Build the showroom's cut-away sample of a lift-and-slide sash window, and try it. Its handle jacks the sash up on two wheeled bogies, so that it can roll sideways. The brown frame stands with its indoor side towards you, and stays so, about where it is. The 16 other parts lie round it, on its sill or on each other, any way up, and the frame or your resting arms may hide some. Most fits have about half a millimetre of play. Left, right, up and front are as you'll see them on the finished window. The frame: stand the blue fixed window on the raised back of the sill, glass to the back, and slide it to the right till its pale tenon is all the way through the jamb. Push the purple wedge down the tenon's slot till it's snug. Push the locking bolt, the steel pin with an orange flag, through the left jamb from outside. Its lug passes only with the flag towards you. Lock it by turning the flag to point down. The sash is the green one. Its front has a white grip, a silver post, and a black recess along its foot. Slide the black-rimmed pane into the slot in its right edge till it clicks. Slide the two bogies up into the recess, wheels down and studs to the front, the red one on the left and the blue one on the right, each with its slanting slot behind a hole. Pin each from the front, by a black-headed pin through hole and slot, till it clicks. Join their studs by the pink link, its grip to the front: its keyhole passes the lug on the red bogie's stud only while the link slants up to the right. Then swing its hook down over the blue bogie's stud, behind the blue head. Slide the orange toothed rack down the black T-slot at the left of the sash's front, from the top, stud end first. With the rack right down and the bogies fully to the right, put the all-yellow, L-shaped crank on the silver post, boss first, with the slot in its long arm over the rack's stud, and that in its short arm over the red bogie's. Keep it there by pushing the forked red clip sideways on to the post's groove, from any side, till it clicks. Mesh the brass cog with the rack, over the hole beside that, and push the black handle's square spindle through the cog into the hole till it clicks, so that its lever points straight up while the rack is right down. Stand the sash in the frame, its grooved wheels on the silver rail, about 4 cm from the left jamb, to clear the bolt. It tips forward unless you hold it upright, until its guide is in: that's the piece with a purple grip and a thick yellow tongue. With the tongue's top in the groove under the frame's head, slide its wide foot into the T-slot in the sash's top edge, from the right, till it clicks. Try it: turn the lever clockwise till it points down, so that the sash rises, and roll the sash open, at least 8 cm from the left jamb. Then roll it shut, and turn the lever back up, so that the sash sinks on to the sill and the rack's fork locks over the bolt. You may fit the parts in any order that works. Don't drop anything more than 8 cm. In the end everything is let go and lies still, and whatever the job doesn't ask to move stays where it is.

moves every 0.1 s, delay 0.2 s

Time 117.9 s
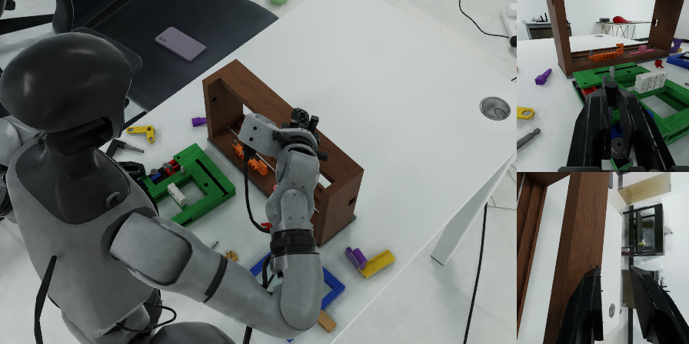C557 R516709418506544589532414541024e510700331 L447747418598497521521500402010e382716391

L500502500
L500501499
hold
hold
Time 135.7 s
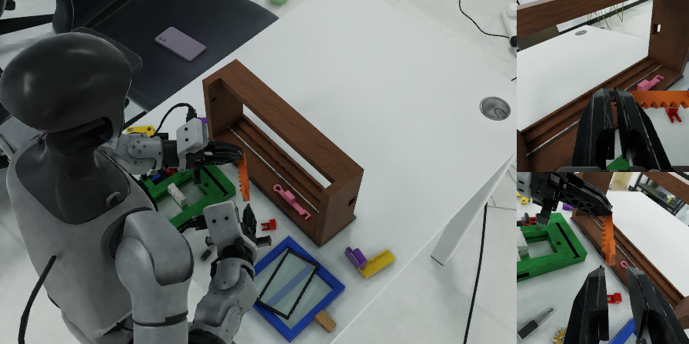C557 R493732388506533594594466506018e471708302 L493733416597518513510517402006e401720416

R501503508
R501505514499501501500
R502507515
R501509511
R501507510
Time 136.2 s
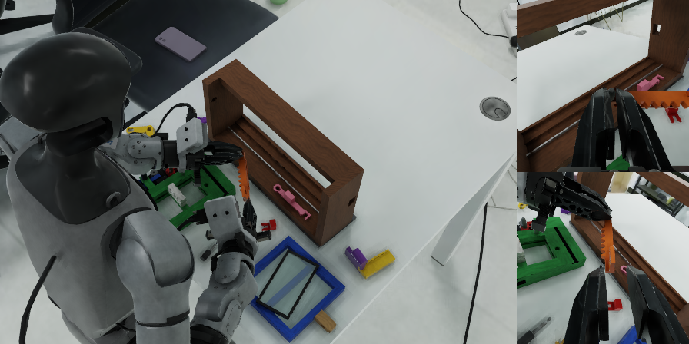C557 R493732391506532595594467505018e472711304 L493733416597518513510517402006e401720416

R501506509
R501505507
R501504504
R501503504
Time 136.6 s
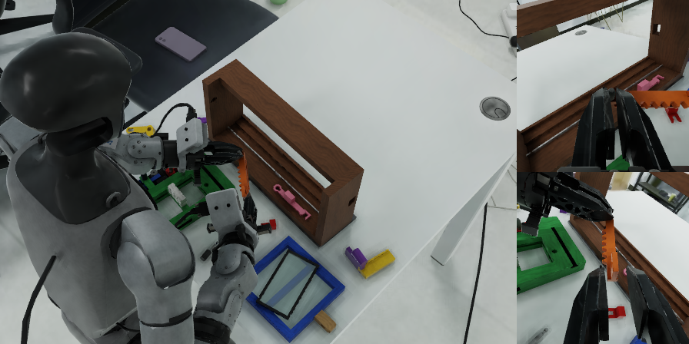C557 R493734395506533594595468505018e474714307 L493733416597518513510517402006e401720416

R502502505
R502502506
R501502504
R501503503
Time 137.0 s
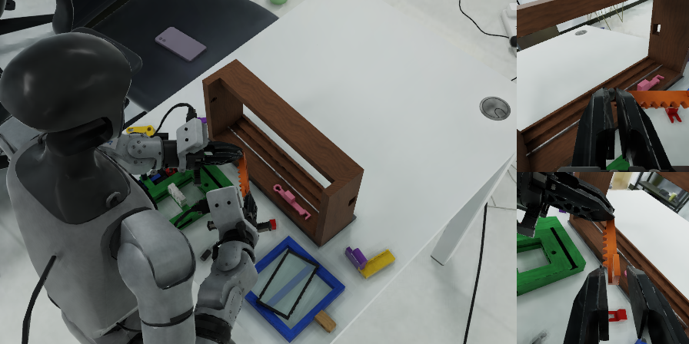C557 R494735396506533594595468505018e474715309 L493733416597518513510517402006e401720416

R501502503
R501501503
R501500502
R502501501500500499482
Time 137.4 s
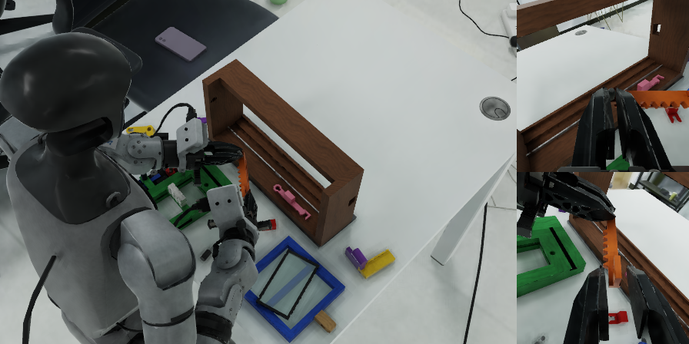C557 R494736397506533594595468505018e474715309 L493733416597518513510517402006e401720416

R502500501500500499482
R500500502500500499495
hold
hold
